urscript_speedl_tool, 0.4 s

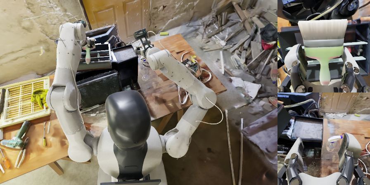R 4 729 728, -39 42 82, 89 -5 44, 79. L -317 749 739, -2 87 49, 100 -3 8, 80. Camera 1226, -1 87 49, 100 1 0

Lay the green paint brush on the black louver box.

speedl(in_tool([0.000, 0.000, 0.000, 0.00, 0.00, 0.00]), a=5) # right
rq_move(93) # right
speedl(in_tool([-0.008, 0.000, 0.019, 0.01, 0.00, 0.00]), a=5) # left
rq_move(57) # left
